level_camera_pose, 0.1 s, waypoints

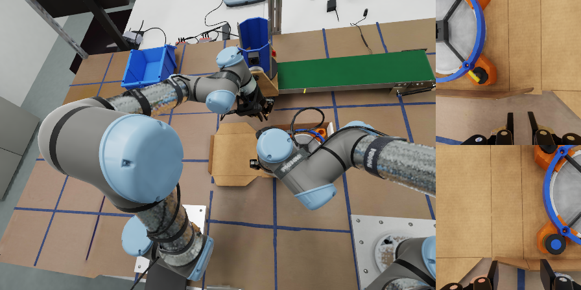R 25 770 260, 3 99 16, 100 -2 -6, 47. L 13 777 471, 28 95 -16, -95 29 6, 18. Camera 859, -20 89 42, 98 22 0
R506692315503599516600498494047 L503694368528595484405529506018

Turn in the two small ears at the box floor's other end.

R500694308501599517600500494047 L503694368528595484404529506017
